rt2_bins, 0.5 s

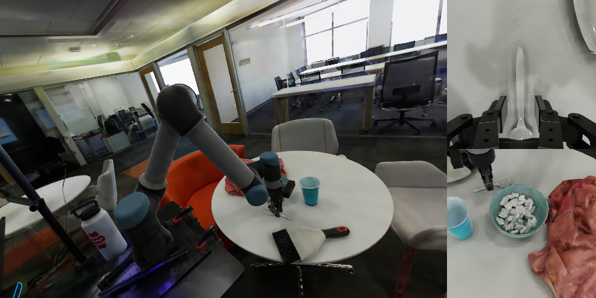R 510 -210 32, 0 0 -100, -97 -24 0, 30. Camera -10 -659 679, 53 76 -37, 74 -63 -24

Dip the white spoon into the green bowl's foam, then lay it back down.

0 128 128 191 127 128 128 45
